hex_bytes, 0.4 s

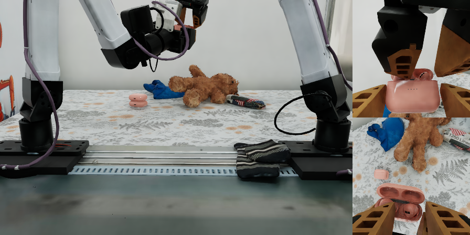R 37 -18 955, -2 85 53, 92 22 -32, 33. L 12 4 950, 50 -23 83, 86 17 -47, 60. Camera 263, 0 27 96, 100 0 0

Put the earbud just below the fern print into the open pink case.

85C8147BE7D57FF811A64800800800800800800755
